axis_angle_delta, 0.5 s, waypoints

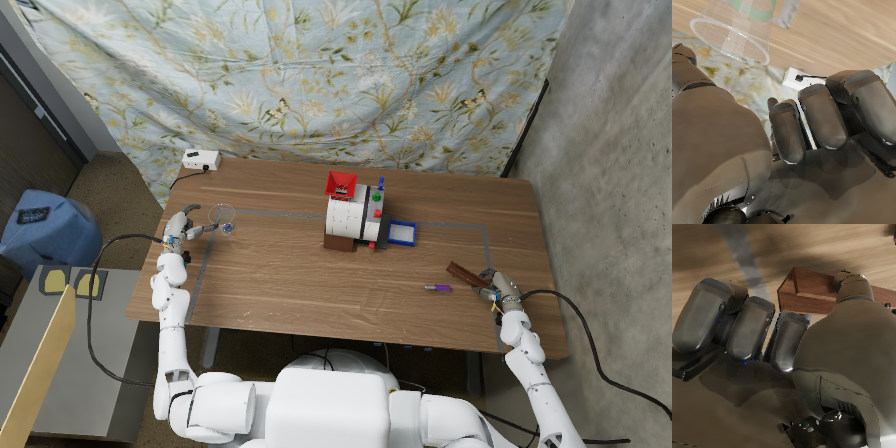R 496 -458 59, 31 40 -86, -79 61 -1, 31, tips -37 -152 234, -34 -195 235, -9 -152 134, 12 -153 130, 32 -157 124. L 638 485 144, 55 -45 -71, 66 75 4, 88, tips -66 121 227, -67 226 227, -23 155 127, -2 156 126, 18 164 119. Camera -106 5 1329, 54 2 -84, 6 -100 1

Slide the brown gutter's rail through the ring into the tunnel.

right position: 15.1 13.3 1.6; rotation: -0.02 -0.02 1.00 20.0; gripper: 0.0; thumb: 0.0 0.0 0.0; index: 0.0 0.0 0.0; middle: 0.0 0.0 0.0
left position: 0.0 0.0 0.0; rotation: -0.65 -0.65 0.40 0.1; gripper: 9.1; thumb: 0.0 0.0 0.0; index: 0.0 0.0 0.0; middle: 0.0 0.0 0.0
